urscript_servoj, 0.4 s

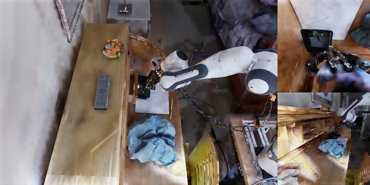R joints -38 38 6 -99 25 165 -54, 660 -424 147, 49 -13 -86, 5 99 -12, 19. Camera 701 466 1209, 0 -62 -79, -100 -2 1
servoj([-0.6551, 0.6661, 0.0966, -1.7192, 0.4307, 2.8848, -0.9456])
rq_move(199)

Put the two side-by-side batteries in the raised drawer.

servoj([-0.6729, 0.4094, 0.1319, -1.8956, 0.4608, 2.8130, -0.9772])
rq_move(255)
